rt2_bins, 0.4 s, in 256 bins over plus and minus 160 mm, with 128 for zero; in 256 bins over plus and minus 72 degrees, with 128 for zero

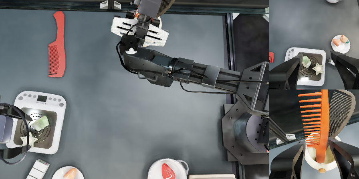R 340 -95 142, 79 -19 -58, -26 -97 -3, 41. L 2 190 224, -4 -68 -74, -100 -2 7, 54. Camera 4 -2 854, 16 -9 -98, -1 -100 9

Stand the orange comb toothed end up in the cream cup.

0 128 128 128 128 128 128 255 128 128 128 128 128 128 0
